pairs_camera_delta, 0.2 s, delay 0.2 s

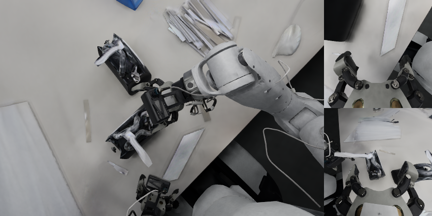R -55 10 561, -83 40 39, -41 -91 7, 116. L -12 269 749, 16 -46 87, 95 31 -1, 120. Camera 853, 0 -7 -100

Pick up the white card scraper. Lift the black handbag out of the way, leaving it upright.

R: position x=-15 y=+22 z=-1 rotation rx=+0.3 ry=-0.8 rz=-7.7 grip=-1 | L: position x=+39 y=-15 z=+22 rotation rx=-3.3 ry=-0.5 rz=+6.7 grip=-23
